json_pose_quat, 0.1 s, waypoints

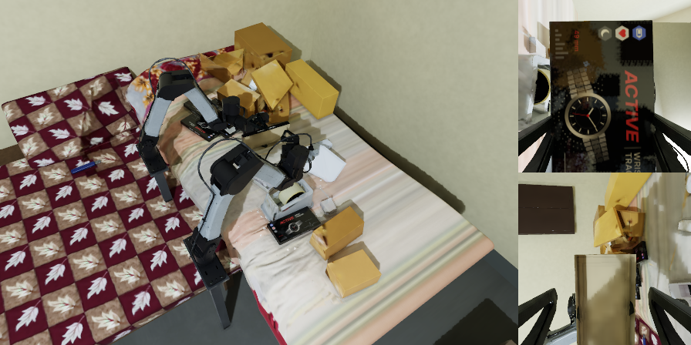R 466 -82 275, 44 89 -13, -4 -12 -99, 98. L 417 2 262, 34 -94 -2, 3 -1 100, 96. Camera -81 -777 1150, 33 55 -77, 86 -52 0
{"right": {"position": [0.466, -0.082, 0.275], "rotation": [0.642, -0.732, 0.164, -0.157], "gripper": 0.098}, "left": {"position": [0.417, 0.002, 0.262], "rotation": [0.689, 0.703, 0.132, 0.115], "gripper": 0.096}}

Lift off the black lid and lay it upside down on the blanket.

{"right": {"rotation": [0.643, -0.732, 0.164, -0.157]}, "left": {"position": [0.418, 0.002, 0.265], "rotation": [0.694, 0.698, 0.130, 0.120], "gripper": 0.093}}
